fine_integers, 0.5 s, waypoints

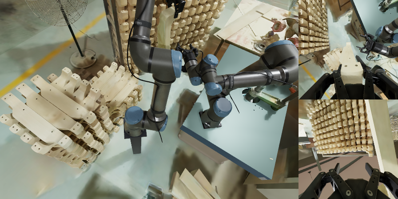R 418 -87 390, 100 4 2, -4 99 14, 88. L 443 27 591, -1 0 -100, -92 -39 1, 63. Camera -395 294 1096, 49 -11 -86, -12 -99 5
41828,-8679,38991,744,15498,1400,8759,44291,2726,59059,26120,-17370,-78,6276

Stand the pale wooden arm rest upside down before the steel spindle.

36649,857,36247,-4319,14956,1966,8760,44274,2714,59063,26116,-17371,-77,2290
